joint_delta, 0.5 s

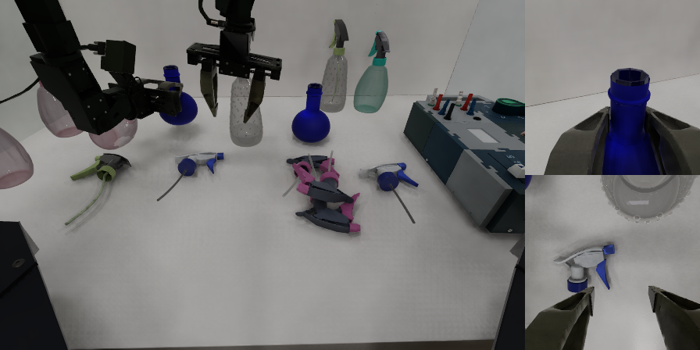R joints 47 28 1 3 51 47, 337 55 112, 6 16 -99, -6 -98 -16, 49. L joints -5 43 41 13 -83 -3, 472 196 113, 93 -36 -6, -36 -93 0, 28. Camera -116 -8 310, 80 1 -60, 1 -100 -1

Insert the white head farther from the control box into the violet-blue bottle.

R552604342488619573499 L655498420877524407472
